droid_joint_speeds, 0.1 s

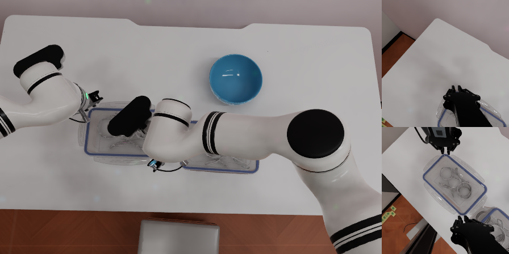R joints 85 115 19 54 87 -56 -153, 275 38 73, -1 7 -100, 72 -69 -6, 13. L joints -49 -94 -42 -68 -48 68 96, 410 240 78, 23 11 -97, 54 -84 3, 15. Camera 160 -8 846, 25 -2 -97, 2 -100 3

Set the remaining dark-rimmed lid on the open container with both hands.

[0.01, -0.03, -0.08, 0.29, -0.12, 0.04, 0.33, 0.79, 0.14, 0.08, 0.05, -0.32, 0.09, 0.08, -0.17, 0.78]
